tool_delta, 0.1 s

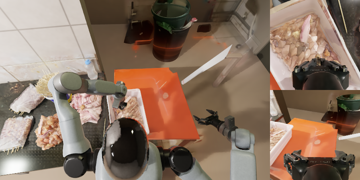R 424 963 401, -35 59 73, 91 3 41, 102. L -104 1136 499, 0 100 1, -96 0 27, 12. Camera 1201, 0 86 51, 100 0 0

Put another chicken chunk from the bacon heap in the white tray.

L496490530500501502496
